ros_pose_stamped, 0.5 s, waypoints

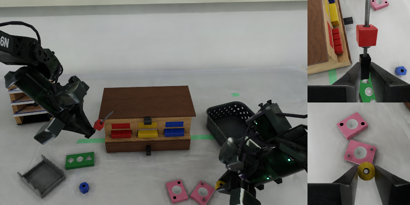R 219 -148 49, 22 55 -81, 92 -38 -1, 23. L 351 174 117, -14 -63 -76, -97 23 0, 12. Camera -105 30 561, 78 -4 -62, -5 -100 0
right_pose: {position: {x: 0.2185, y: -0.1480, z: 0.0489}, orientation: {x: -0.791, y: -0.527, z: -0.257, w: 0.175}}
right_gripper: {position: 0.0226}
left_pose: {position: {x: 0.3508, y: 0.1743, z: 0.1168}, orientation: {x: 0.583, y: -0.736, z: 0.214, w: 0.268}}
left_gripper: {position: 0.0124}

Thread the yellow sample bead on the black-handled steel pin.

right_pose: {position: {x: 0.2703, y: -0.0405, z: 0.1223}, orientation: {x: -0.736, y: -0.497, z: -0.367, w: 0.275}}
right_gripper: {position: 0.0193}
left_pose: {position: {x: 0.3509, y: 0.1744, z: 0.1168}, orientation: {x: 0.583, y: -0.736, z: 0.214, w: 0.268}}
left_gripper: {position: 0.0000}
